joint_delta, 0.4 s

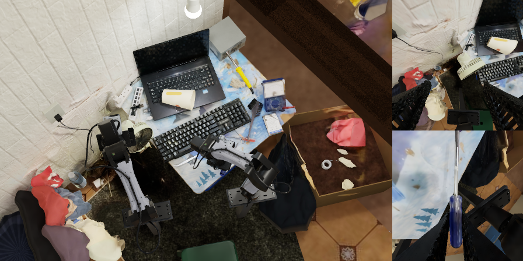R joints 44 83 52 -76 9 76, 130 -137 472, -10 -31 -95, -51 -80 32, 22. L joints 13 72 95 -80 6 10, 269 275 710, 53 2 -85, 1 -100 -2, 93. Camera -355 84 2518, 31 -6 -95, -19 -98 0

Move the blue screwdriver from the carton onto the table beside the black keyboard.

R614614567553545685494 L500500500500500500501
